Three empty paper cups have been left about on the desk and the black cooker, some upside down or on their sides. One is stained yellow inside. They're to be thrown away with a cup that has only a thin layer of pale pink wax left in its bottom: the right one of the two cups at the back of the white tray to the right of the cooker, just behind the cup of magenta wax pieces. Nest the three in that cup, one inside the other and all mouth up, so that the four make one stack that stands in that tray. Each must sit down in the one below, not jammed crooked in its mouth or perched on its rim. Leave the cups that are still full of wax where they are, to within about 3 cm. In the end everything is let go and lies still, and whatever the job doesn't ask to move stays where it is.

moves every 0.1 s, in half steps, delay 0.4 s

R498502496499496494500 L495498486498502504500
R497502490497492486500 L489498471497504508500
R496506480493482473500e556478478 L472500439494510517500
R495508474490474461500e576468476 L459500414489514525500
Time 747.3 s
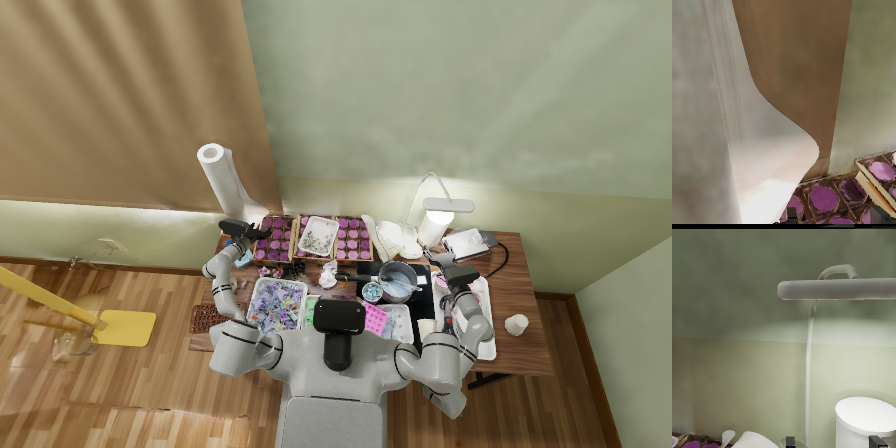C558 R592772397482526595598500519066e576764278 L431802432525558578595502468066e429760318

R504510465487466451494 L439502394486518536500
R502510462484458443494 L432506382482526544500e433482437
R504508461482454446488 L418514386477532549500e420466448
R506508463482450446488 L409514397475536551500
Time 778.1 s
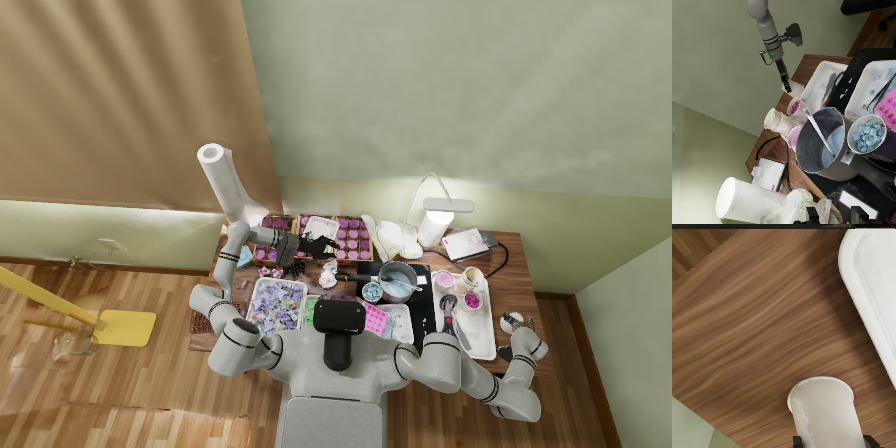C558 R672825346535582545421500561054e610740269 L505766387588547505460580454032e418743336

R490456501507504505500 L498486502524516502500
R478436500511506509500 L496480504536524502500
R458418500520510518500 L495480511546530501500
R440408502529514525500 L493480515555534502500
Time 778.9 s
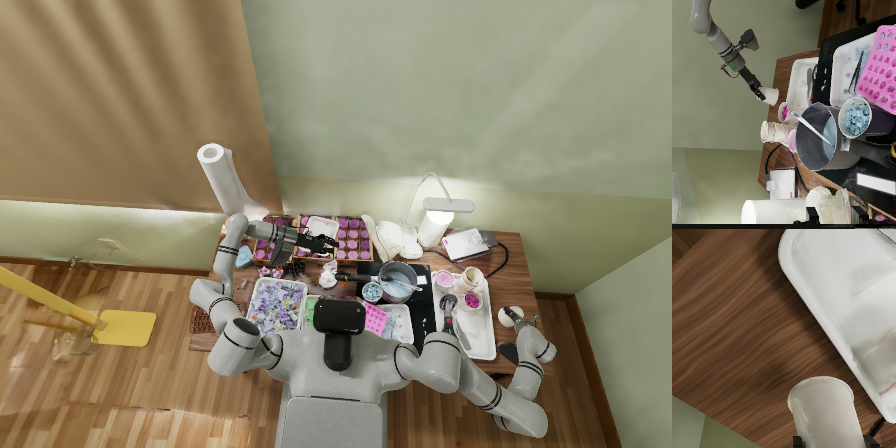C558 R665809348529579554425483564054e608735261 L504762388588547501453588493032e418740340

R385440518540512558500 L500500504508504501500
R381448520539510562500
R380456524535506563500
R376464525533504565500
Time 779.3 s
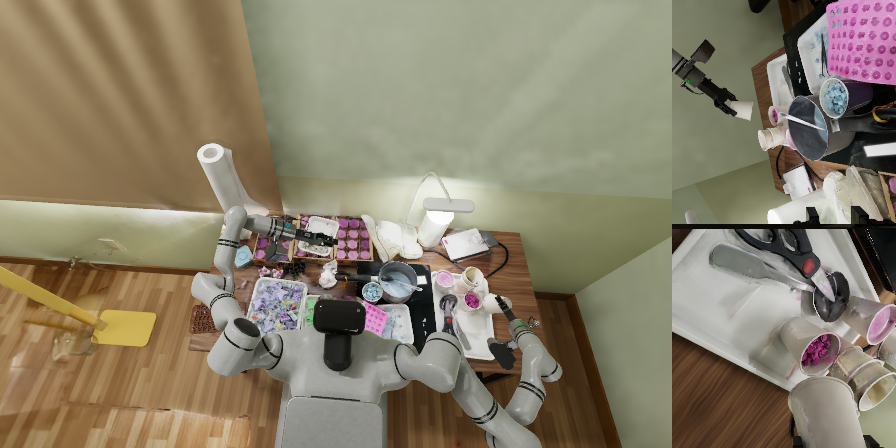C558 R645790350513567573445444561054e600734249 L503761391589546500455586524032e420737343

R372472527529500565500
R370478530525498568500
R370484530519496566500
R370488530515494567500
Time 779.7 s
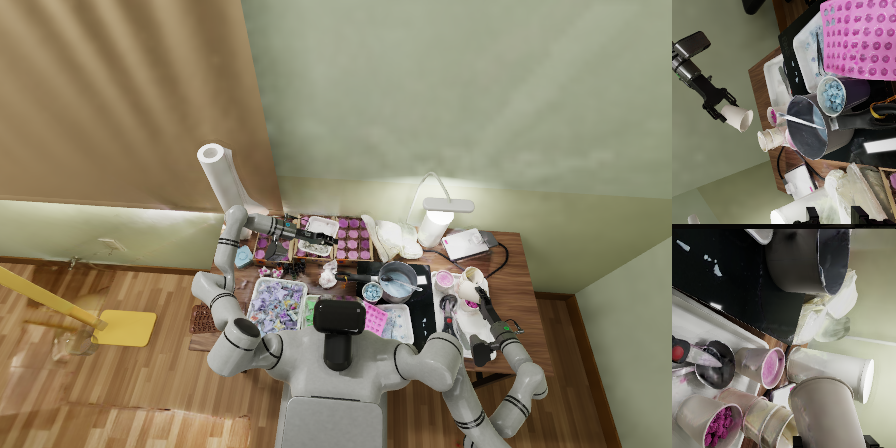C558 R621780355492546588481412544054e588741245 L504760392588547500455585526032e420737343

R373492531511492563500e450536523
R373494533506490562500
R371496531502488560500
R371498531500488560500
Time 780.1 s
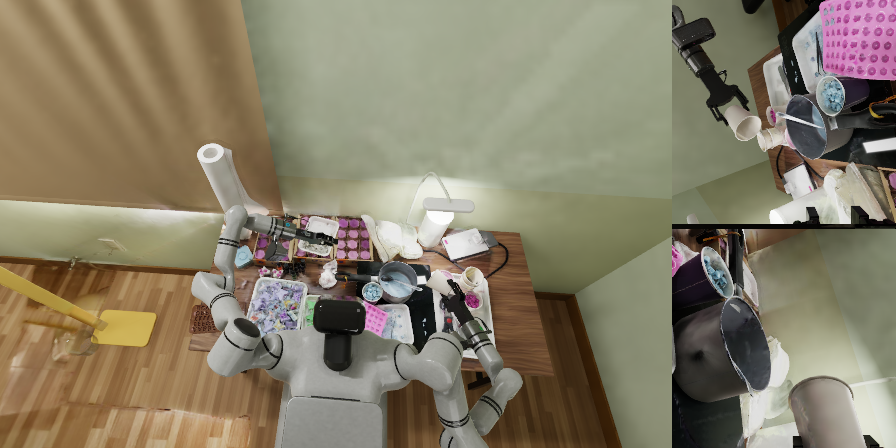C558 R593776361473523593525408530054e577748247 L503760392588547500455585526032e420737343

R371498531496488559500
R371496531492486557500e484512516
R390498527491488547500e497508512
R410500521492490539500
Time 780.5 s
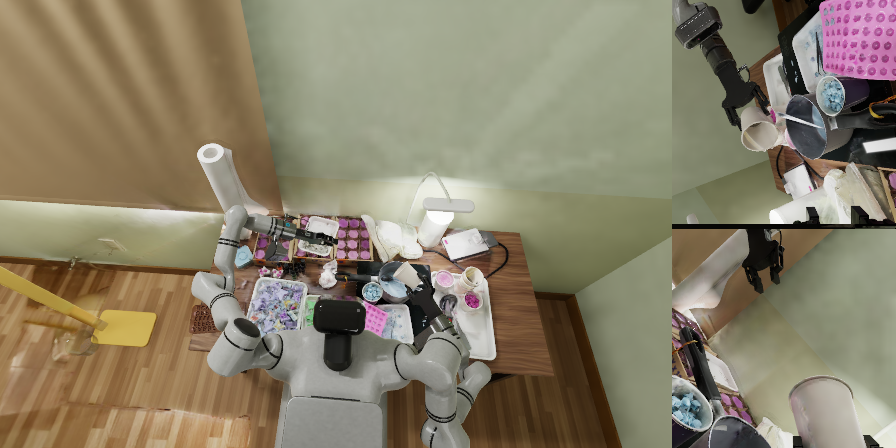C558 R570775366461507592557424531054e569754251 L503761392588547500455585526032e420737343

R437500517495492527500
R457498512496494519500e511504509
R483500506497498508500e516500500
hold
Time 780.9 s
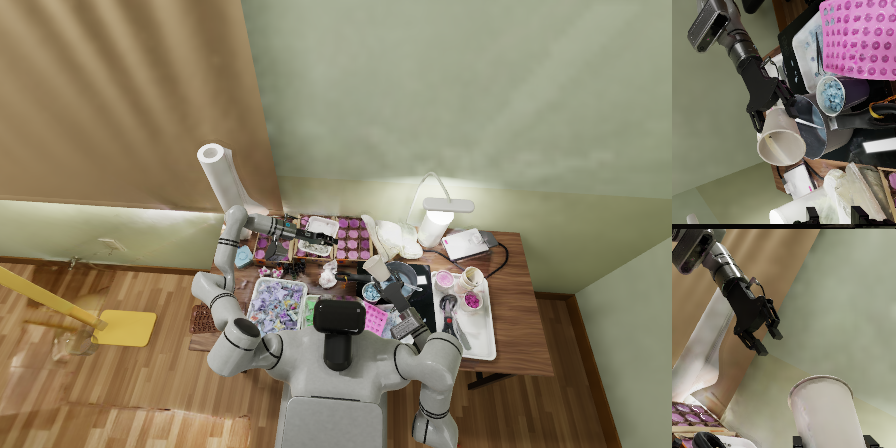C558 R543775372452494587579454541054e564757255 L503761392588547500455585526032e420737343

hold
hold
hold
L508508497
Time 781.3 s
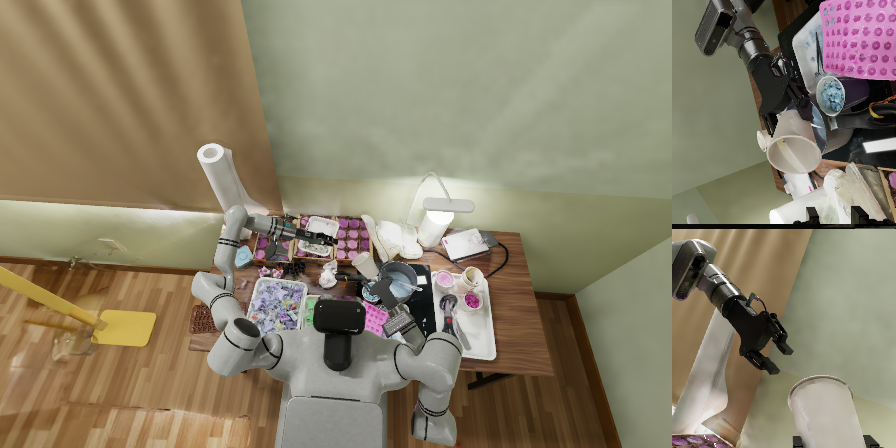C558 R533775374449490585583467545054e564758258 L503761392588547500455585526032e420737343

L515514492498500498500
L534528482
L550540479498500496500
L558544474497500494500
L558542474497498494500
L550534479
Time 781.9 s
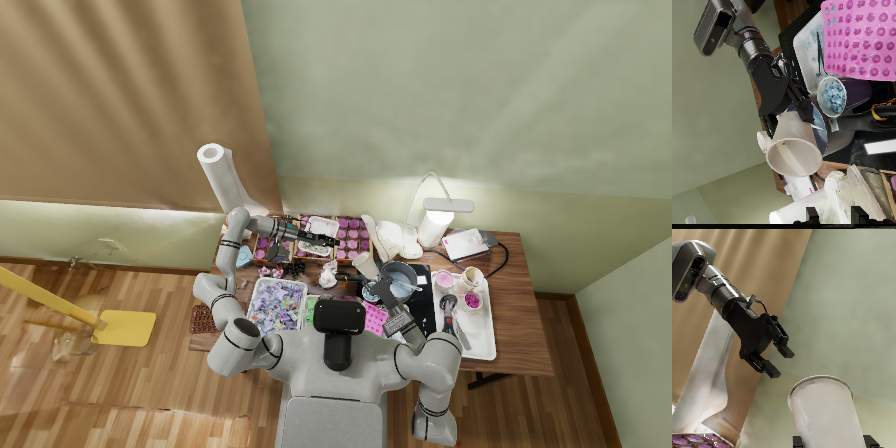C558 R534775374449490586583467545054e564758258 L506763391589546500455586526032e421739342

L542528482
L535520486
L531516487
L521510492498500500494
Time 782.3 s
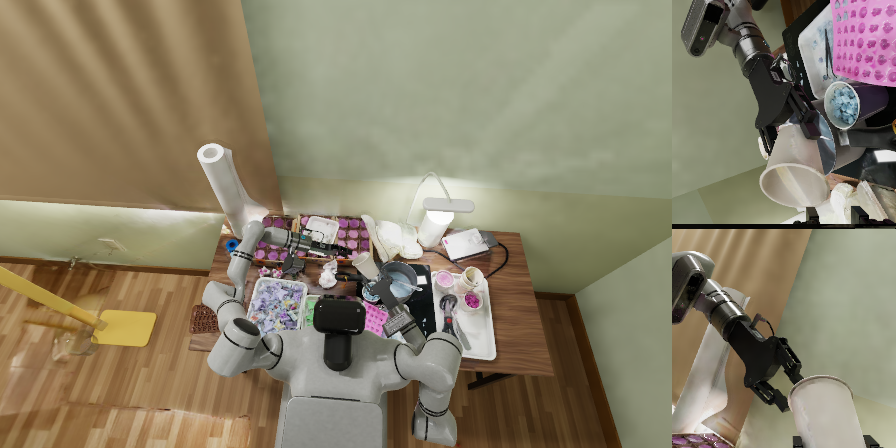C558 R534775374449490586583467545054e564758258 L517771386590544500457587524032e426746338

L513508493498500500494
L508504497500500500488
L504500498500502500488
L500500500500500500488
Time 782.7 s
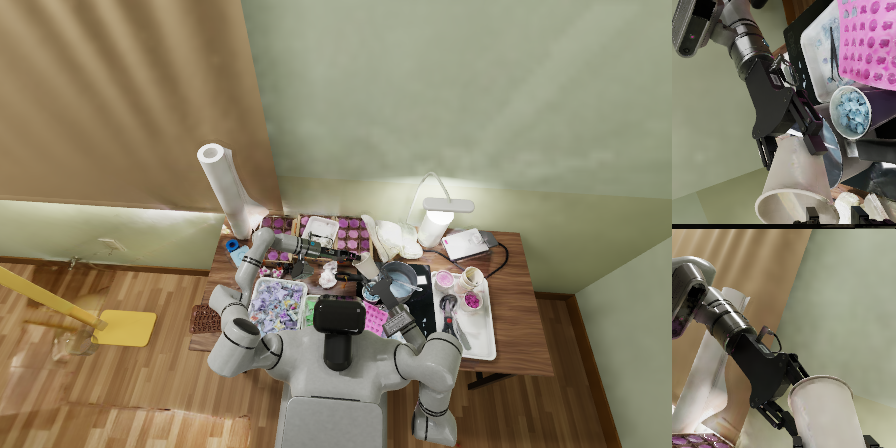C558 R534775374449490586583467545054e564758258 L524775383590543500458588524031e429750336

L500498500500500500490
L500500500500500500492
L500500500500500500494
L500500500500500500495
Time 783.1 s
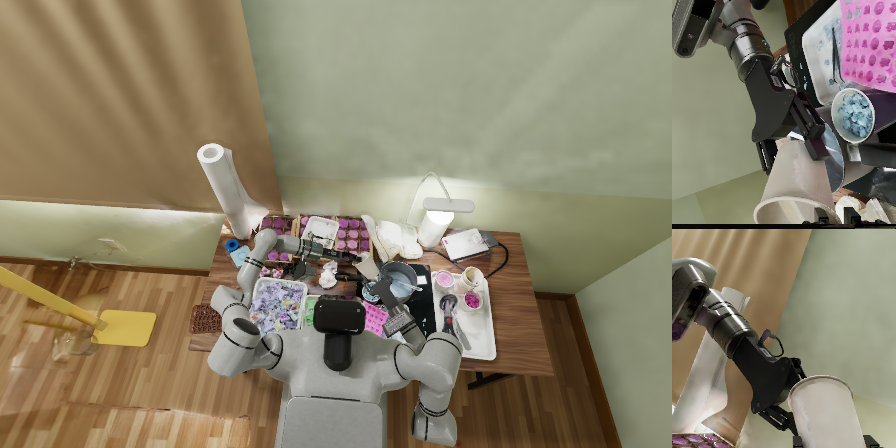C558 R534775374449490586583467545054e564758258 L525776383590544500458588523018e430750336

L500500500500500500495
L500500500502502500495
R500500500500500500514 L500500500502502500495
R500500500500500500512 L500500500500500500504
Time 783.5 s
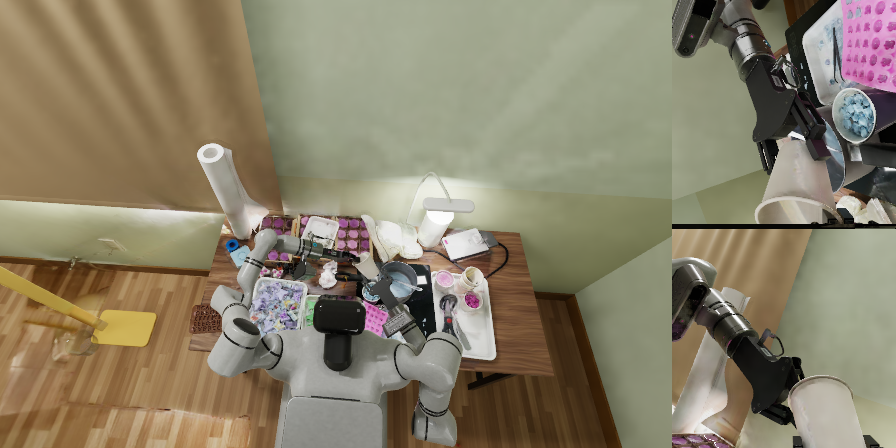C558 R534775374449490586583467545054e564758258 L525776383590543500458588523005e430750336

R500500500500500500508
hold
hold
hold
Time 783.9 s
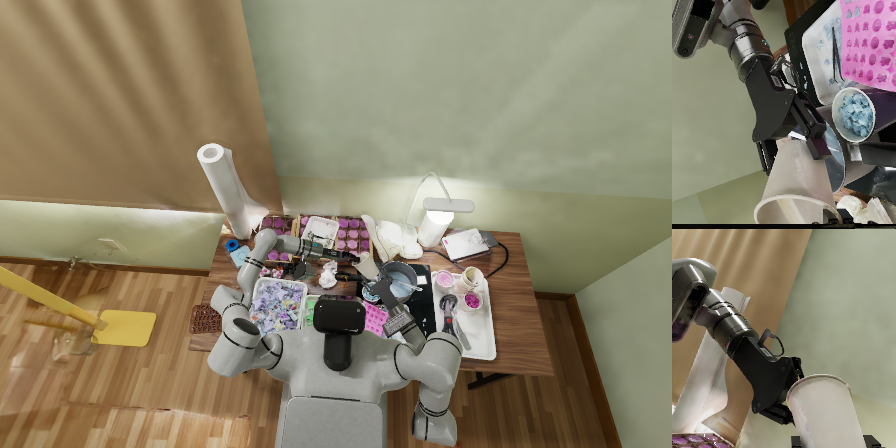C558 R534775374449490586583467545060e564758258 L525776383590543500458588524004e430750336

hold
R505506493 L496498502
R512510485 L494496505
R523518471498500502500 L492490519502500500500
R528524463497500506500e539486484 L493484529506502499500
R526520463486498516495e550480479 L495474551520502498500
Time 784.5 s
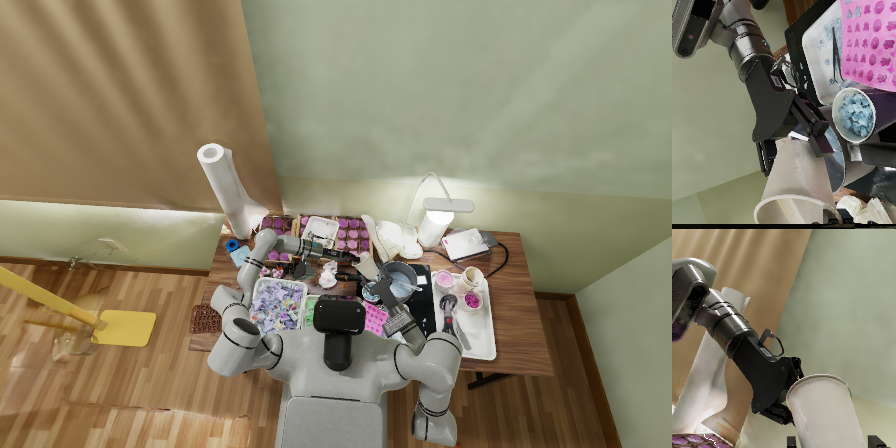C558 R534775374449490586583467545064e564758257 L525776383590543500458588524004e430750336

R523514467476496525495 L499468566532504497500
R508500483471496535488 L504464580548502495500
R494490497465494546488 L511460583558500496500
R486482501461494548488e547476485 L507464566562496498500
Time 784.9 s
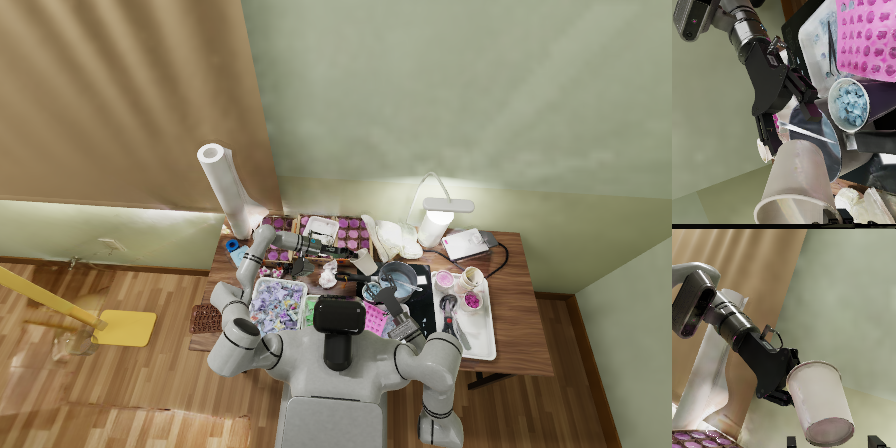C558 R538779368450490586584472546064e568756255 L524774387590543501458587528004e430748339

R484486504459494549488e549474489 L505464548566494497500
R482488504459494549488 L497474524566488499500
R478488504459496549488 L491480509566484501500
R476488502457496549489 L487488487565482505500
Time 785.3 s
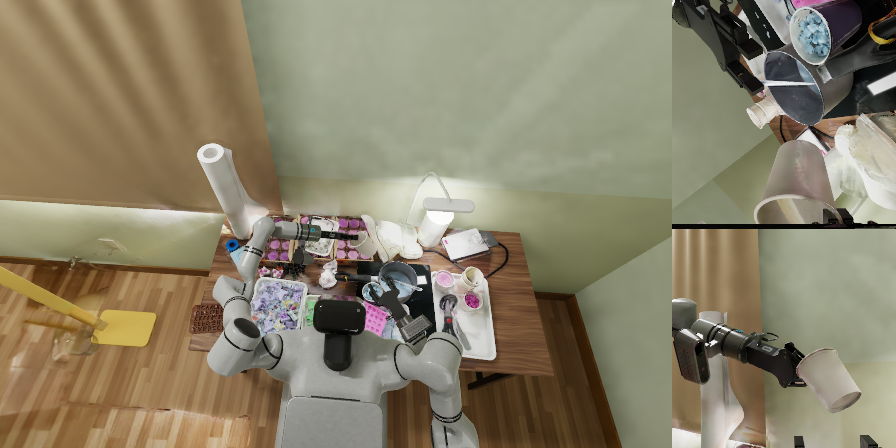C558 R539778366449495586585511552050e575752251 L524767403591538516460571559004e432746341

R478490502457496549492 L482488480563478506500
R478490500457496547500 L481490472561476510500
R476490500457496547500 L479492470560472512500e498528380
R476488498457498547500 L477494468558472514500e482510389
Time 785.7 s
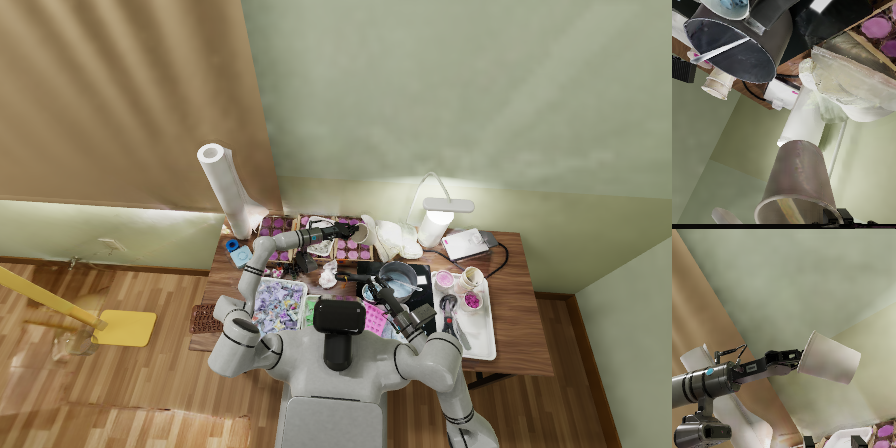C558 R535776367447501585573552545035e583748250 L524761408589526536456538582004e432755331

R476486498457498547500 L465500471556470520500
R479488496462498540500 L464502478555470524500
R483490496467498532500 L468504479551472527500e400464524
R488492497478500520500 L465516494541474528500
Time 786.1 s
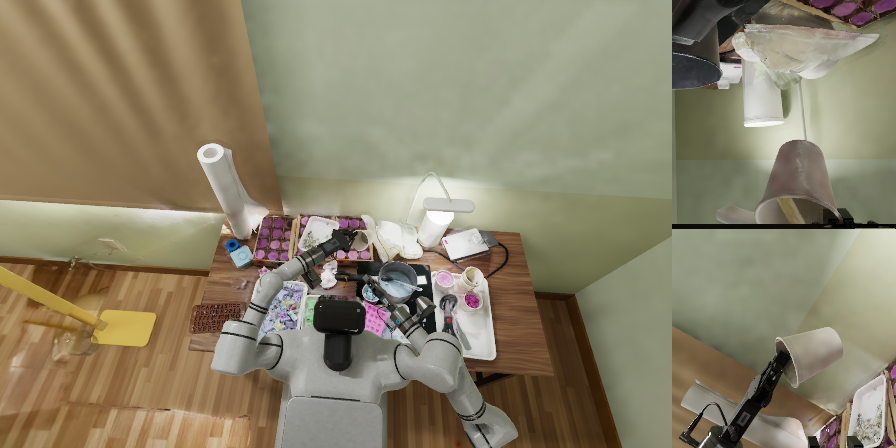C558 R530773367443509581541589519028e595744253 L522758401579507561440486579004e433764305

R492494499487500513500 L474502499543480532500
R496496498493500507500 L488500499528488521500
L496502500517494512500
L496500502509496505500
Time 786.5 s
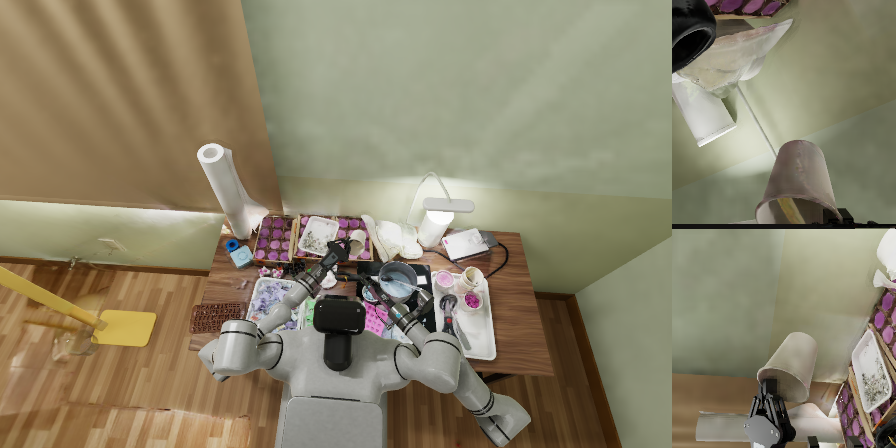C558 R526771366439514578514599493028e603741258 L516758396565494576433448553004e423761296

hold
hold
hold
hold
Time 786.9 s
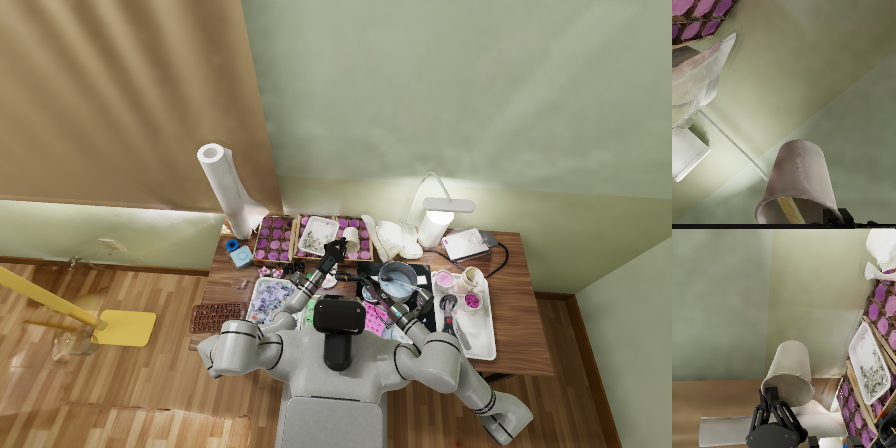C558 R525770366439515578510599488028e604740259 L513759396560487579438430536004e421760298

R495502511
R490502521
R480504544502502500500
R474506563
R471504571504504500500
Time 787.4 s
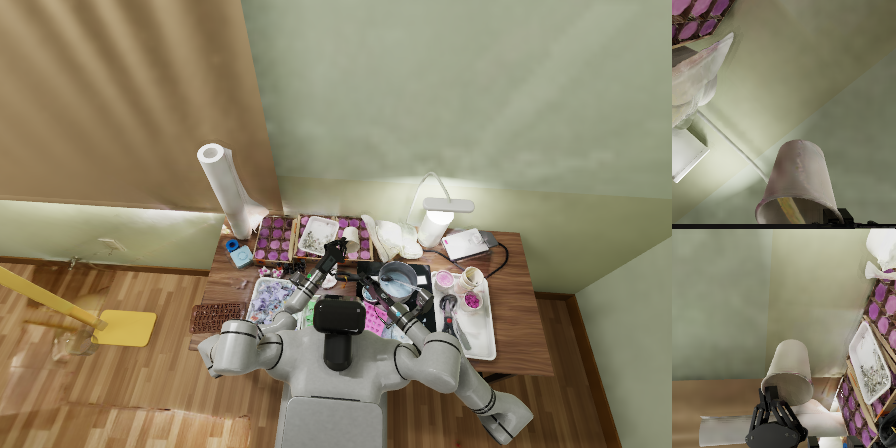C558 R525770366439515577510599488028e604741260 L513758396560487579438430535004e421761298

R469504572
R474504561
R479502550
R484502540
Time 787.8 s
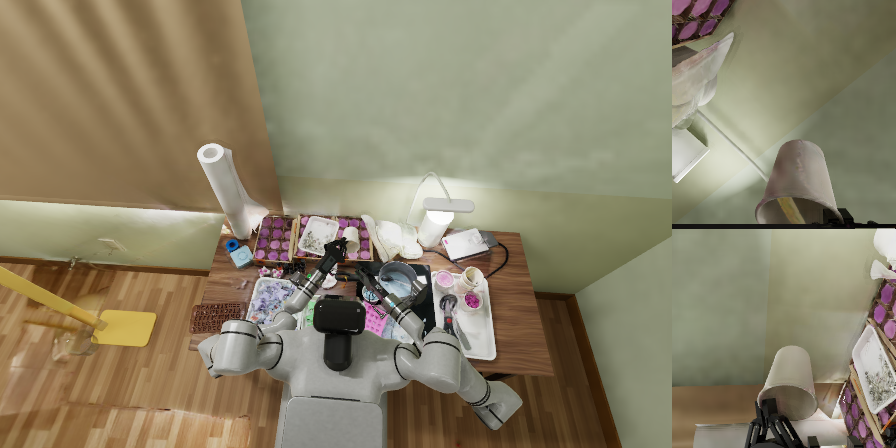C558 R521772376440515578510599489028e602747268 L513758396560487579438430535004e421761298

R488502535
R493502525502502500494
R494502517502502500494
R497500508500500500488
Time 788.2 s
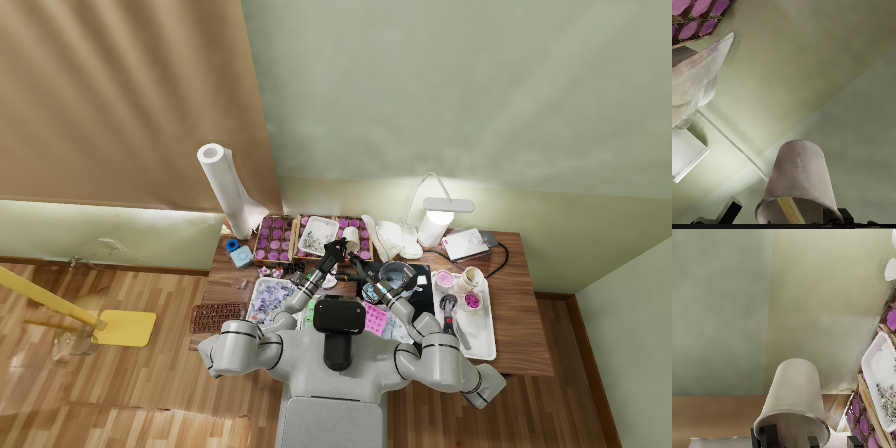C558 R517773387440514579510599490028e599754279 L513758396560487579438430535004e421761298

R500500504500500500488
R502500502500500500489
R502500502500500500492
R502500502500500500494
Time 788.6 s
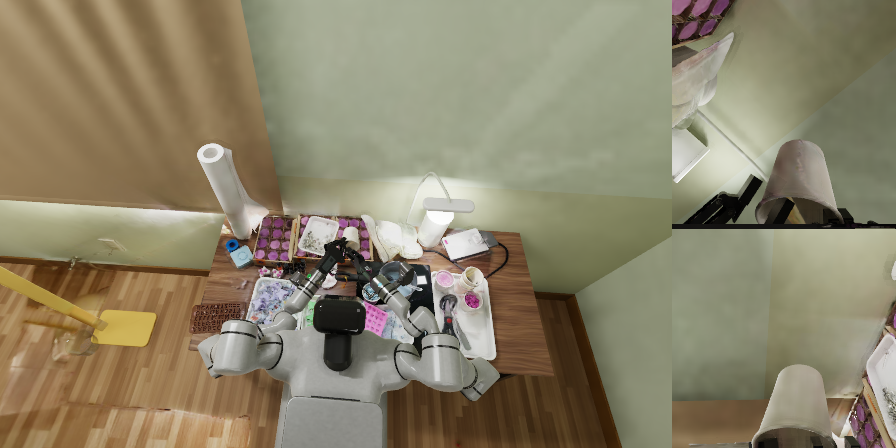C558 R515773392441514579510599490021e597756283 L513758396560487579438430535004e421761298

R502502502500502500495
hold
hold
hold
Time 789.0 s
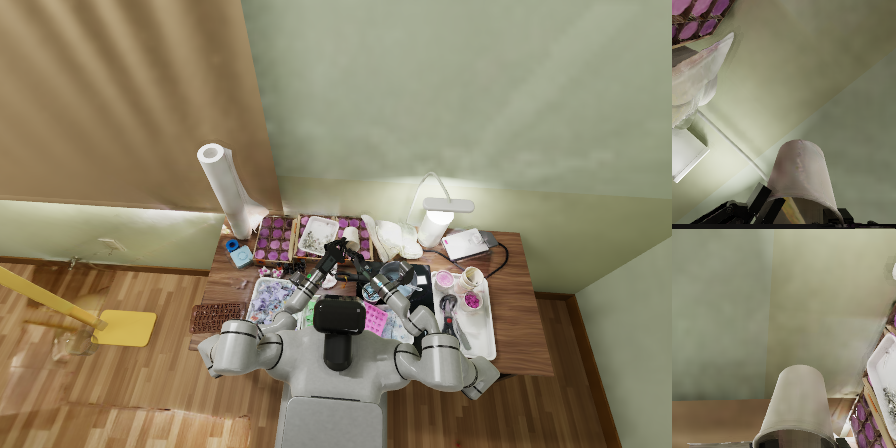C558 R515773392440514579510599490005e597756284 L513758396560487579438430535004e421761298

R502502502502500498504
hold
hold
hold
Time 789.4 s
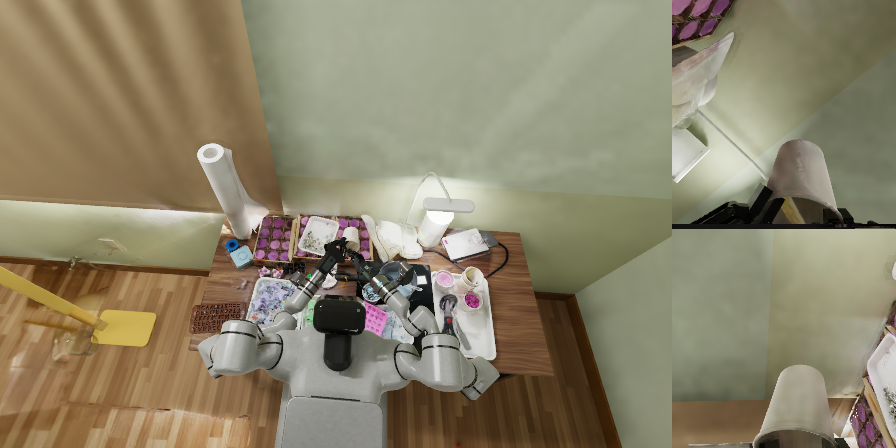C558 R515773392441514579509599490004e597756284 L513758396560487579438430535004e421761298

L500500500500500500516
L500500500500500500516
L500500500500500500511
hold
hold
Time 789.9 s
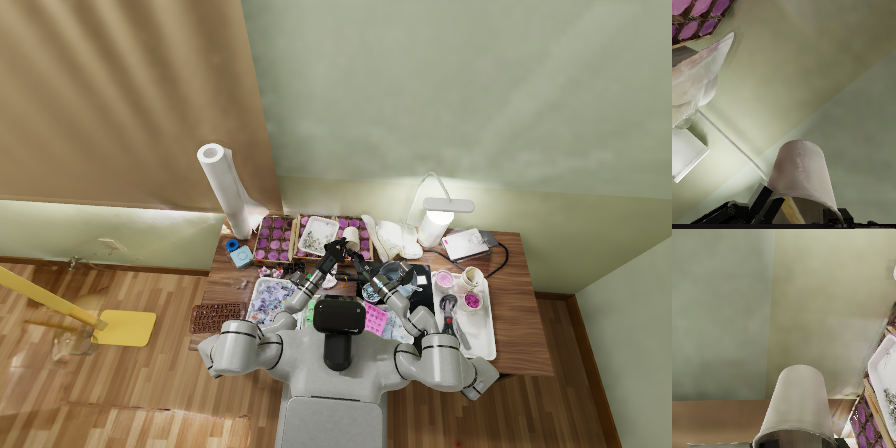C558 R515773392441513579510599491004e597756284 L514758396560487579438430535006e421761298

hold
hold
R502498504 L497500490
R503500506 L492498483
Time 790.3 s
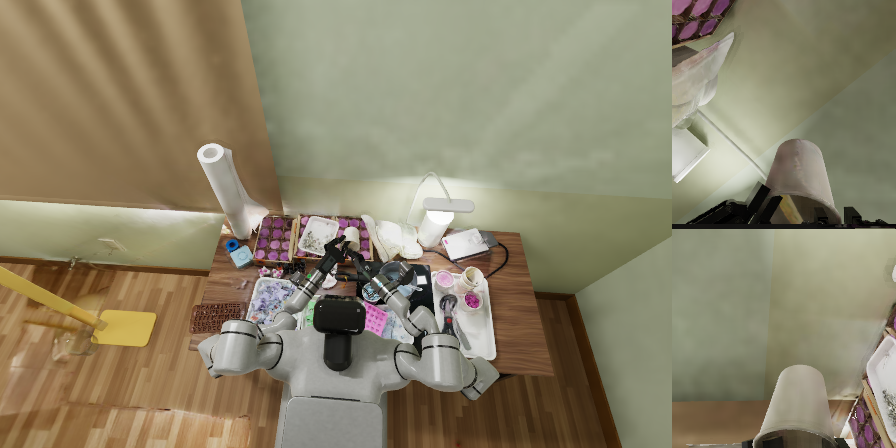C558 R515773392441514580510599491004e597756284 L514758396560487579438430535019e421760298

R513504513496502502500 L481498470
R522506518494502503500 L472496461
R546512521490506505500 L453498469500494500540
R569516523485508508500 L438498482500488500540
R598524518475514511500 L425502514500484498533
R616526514469520513500 L420508538498480498514
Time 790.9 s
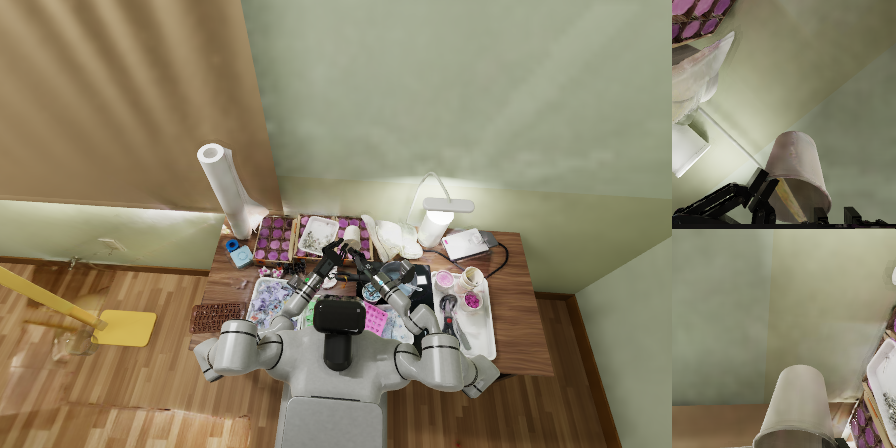C558 R517773394441514580510599489004e598755285 L511757391560487579438430535019e418759295

R628526511463526516500 L425508550500480500505e505500487
R634522508460530518500 L436510547500482498500
R633516504460536520500 L461510534500488498500
R631512503458540520500 L476504525498492498500
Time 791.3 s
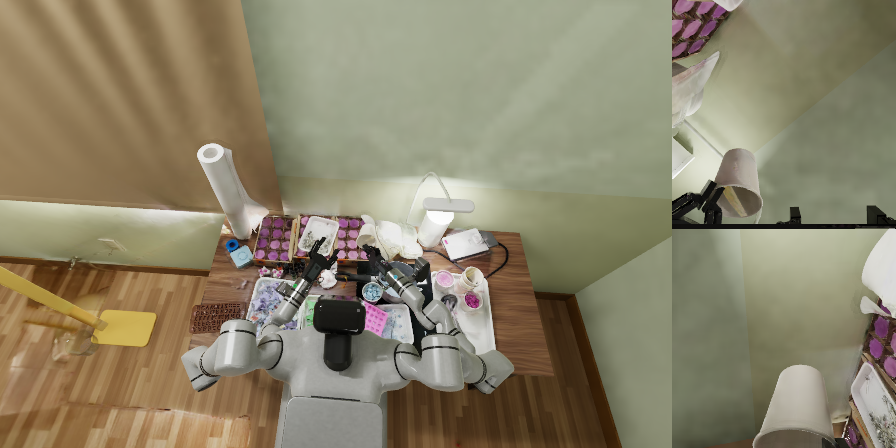C558 R533777399447521582500597475004e606748287 L498757390552486584434431529062e413756290

R620506496458544522500 L491500513
R614498494460548524500
R601496488464552526500
R597494484466554526500e515466509
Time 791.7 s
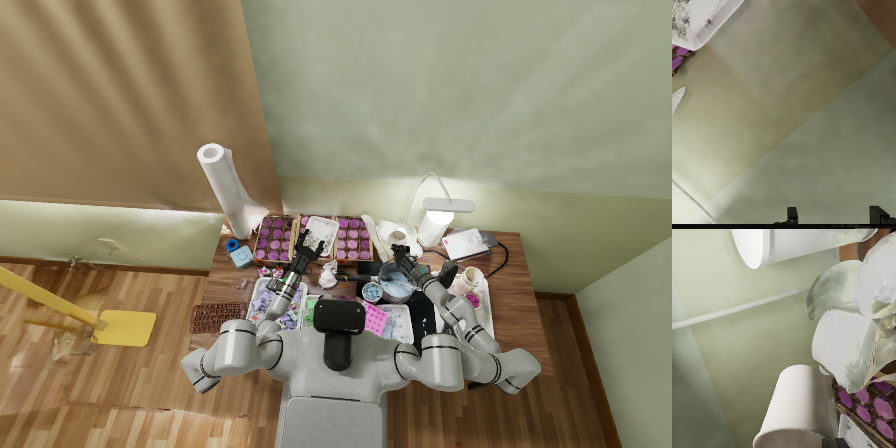C558 R560781401462539584477584451004e616736285 L486759399542486590430432522065e414756288

R586492479471556529500e511472511
R586484479476558525500
R584490473481558526500
R585494471485558528500
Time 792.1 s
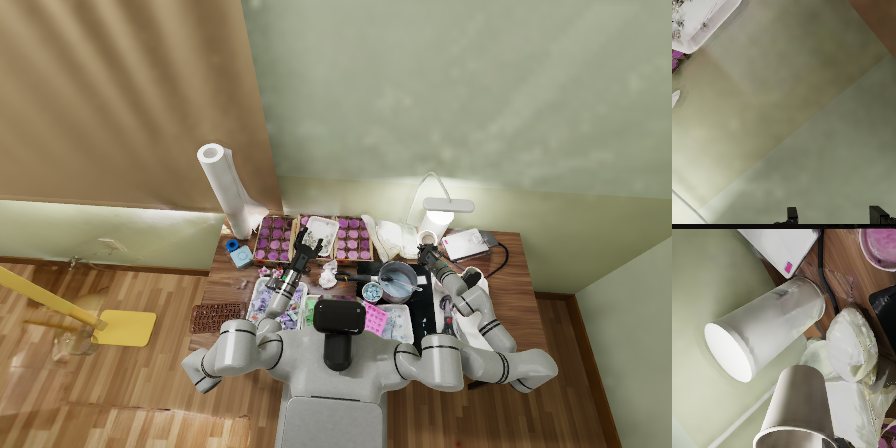C558 R583780399484557581442561446004e620728285 L486759400541486590430432522065e415757289

R593502466491560529500
R599506464495562529500
R593516462497554524500
R583518467498544520500
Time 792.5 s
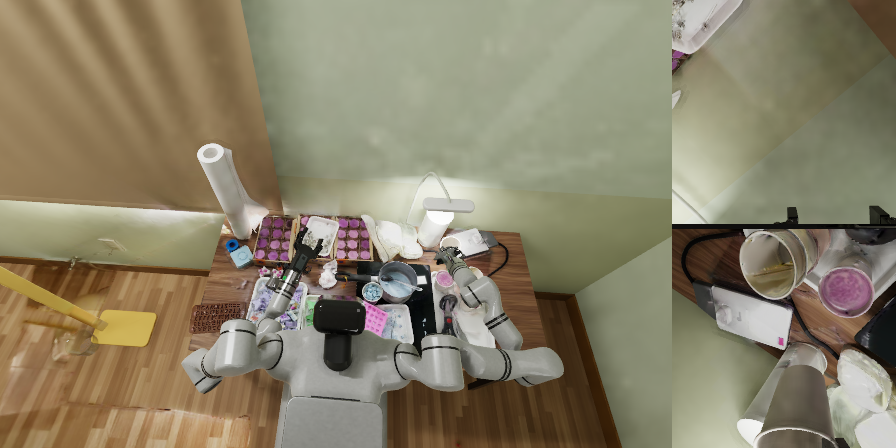C558 R601777395505568573412537471004e622725286 L486759400541486590430432522065e415757288

R560518474500530516500
R538514482499518510500
R515510490501510506500
R504504498
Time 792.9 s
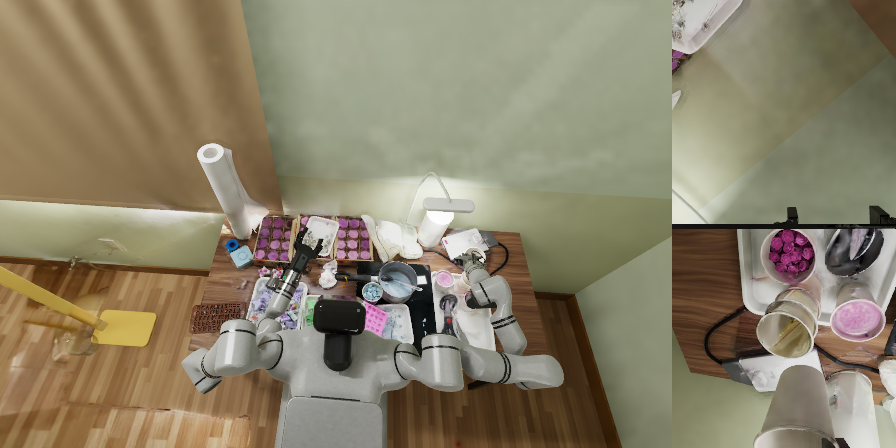C558 R621778389520572566402519509004e621726284 L486759400541486590430432522065e415757288

hold
hold
hold
R500510500498500504500
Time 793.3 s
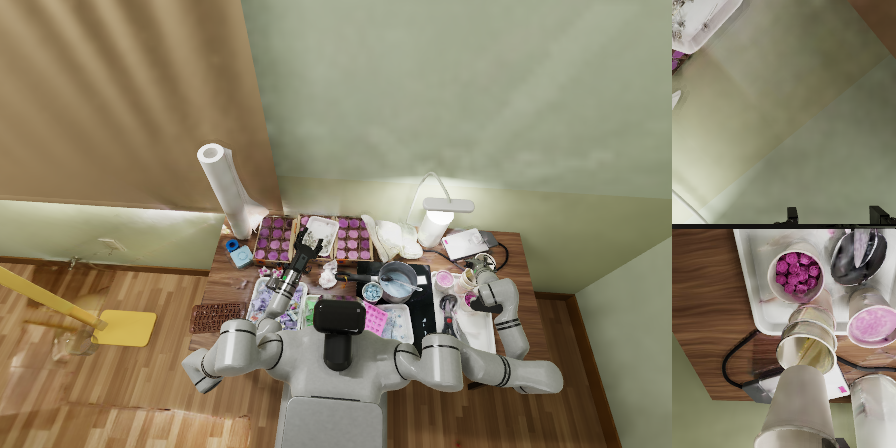C558 R628780386524573564403513521004e620727282 L486759400541486590430432522065e415757288

R502518500497500506500
R502532500497500508500
R500540502497498508500
R498546498499500506500
R498546498
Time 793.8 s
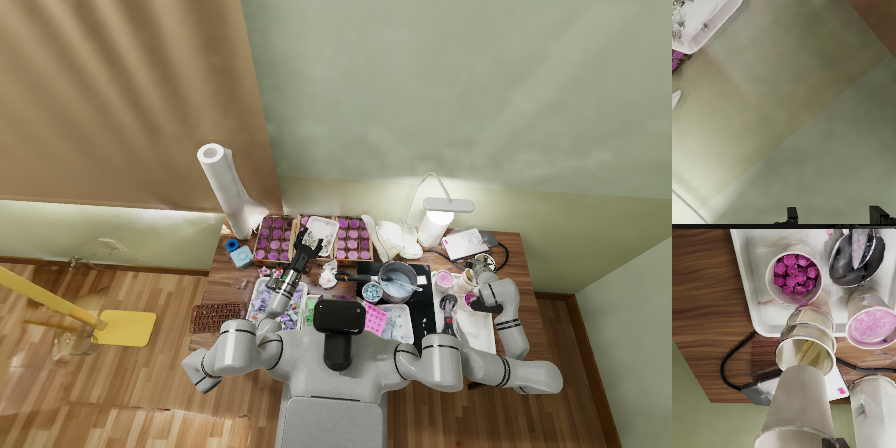C558 R628781386523574563403512521004e620727281 L486759400541486590430432522065e415757288

R498546498
R498544498
R498534498
R500524498
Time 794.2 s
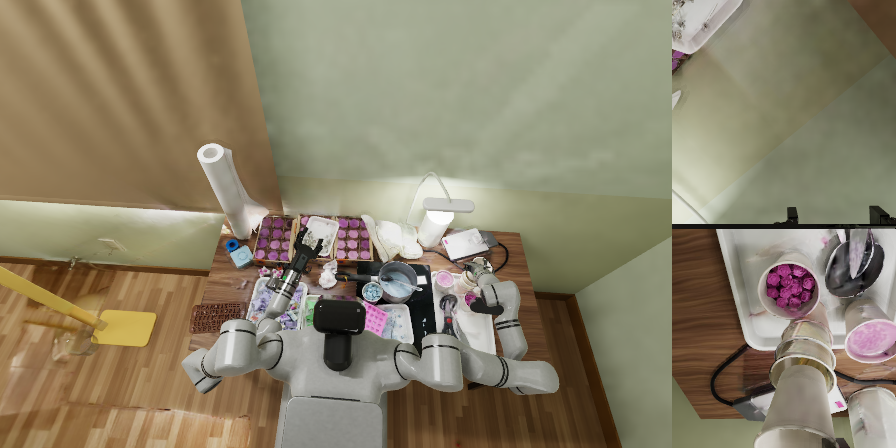C558 R628789386519576563402508520004e619730281 L486759400541486590430432522065e415757288

R500510498
R500504498
hold
hold
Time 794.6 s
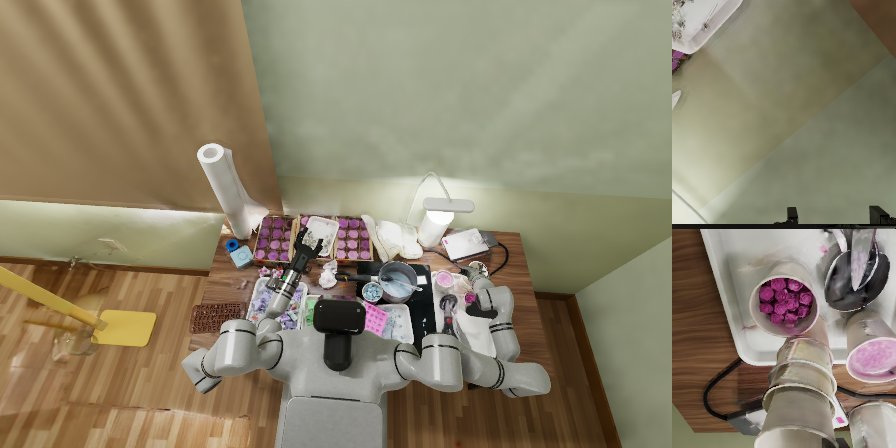C558 R628796386519576563402508520004e617734281 L486759400541486590430432522065e415757288

R500502498500500500516
R500502498500500500516
R500502500500500500512
hold
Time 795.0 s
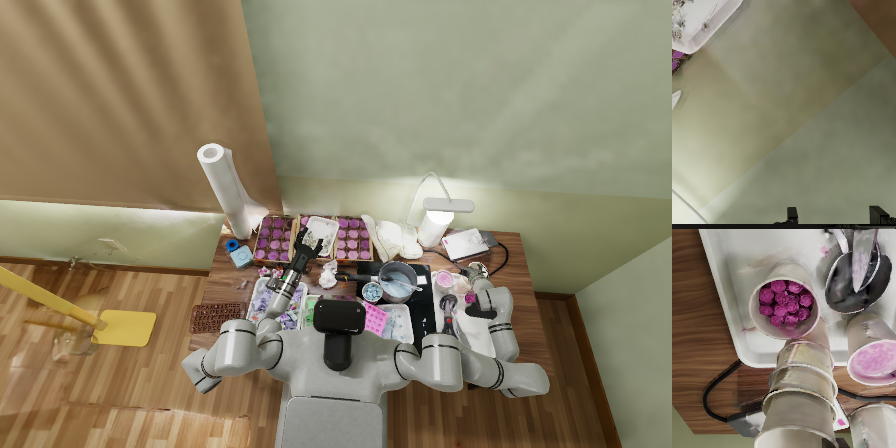C558 R628797386519576563402508521004e616735281 L486759400541486590430432522065e415757288

hold
hold
hold
R500492498
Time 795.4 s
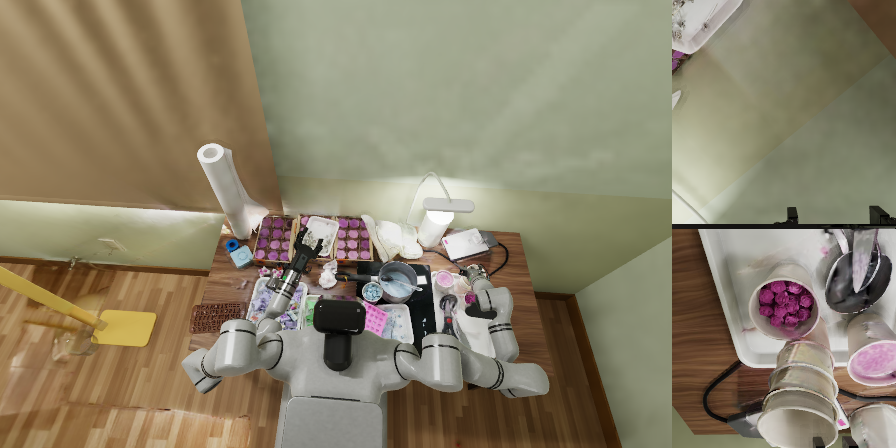C558 R628797386519576563402508521019e616735281 L486759400541486590430432522065e415757288

R500486496
R499466492500500500540
R499454488498500500540
R501432486500500500533
R498416482500500500514
R500418482500500498505
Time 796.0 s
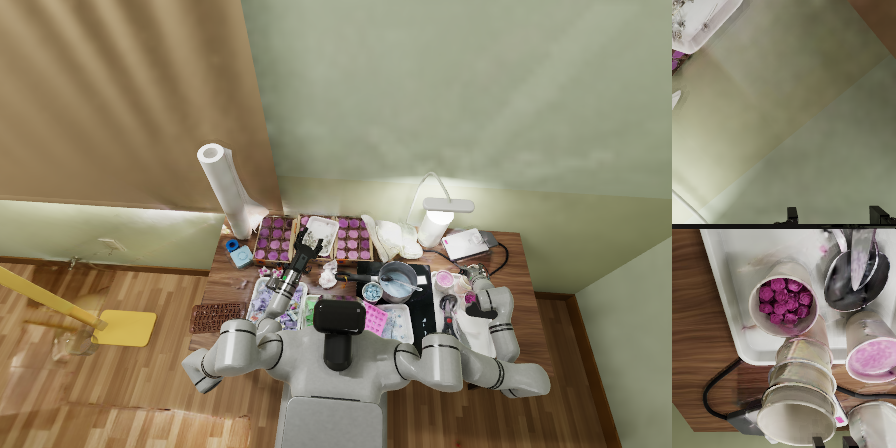C558 R628796386519575563402508520019e616735280 L486759400541486590430432522065e415757288

R499426486
R499450488
R499466492
R501486494
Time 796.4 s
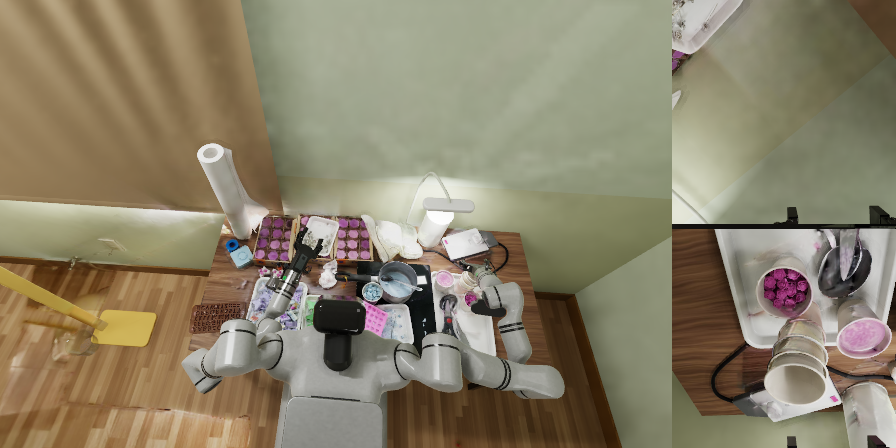C558 R627780383518575563402507520064e620726279 L486759400541486590430432522065e415757288

R502494498
hold
hold
hold
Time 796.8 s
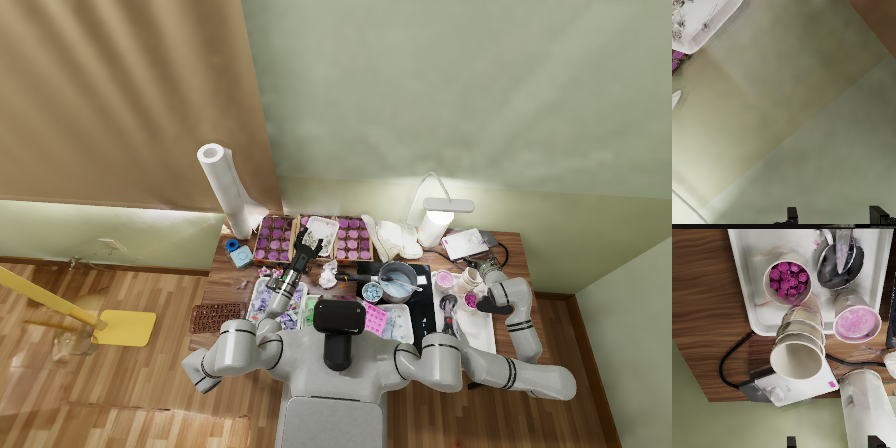C558 R626771382519575563402507520064e623719278 L486759400541486590430432522065e415757288

hold
hold
hold
hold
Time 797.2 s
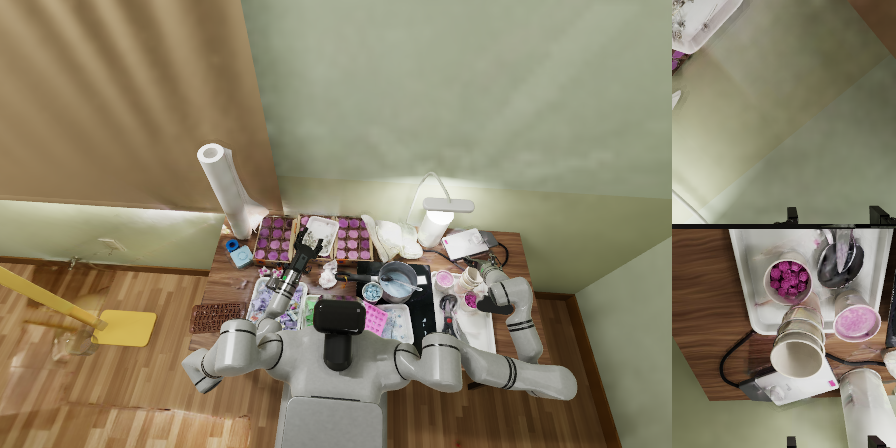C558 R626770382519575563402507520064e623718278 L486759400541486590430432522065e415757288

hold
hold
hold
hold
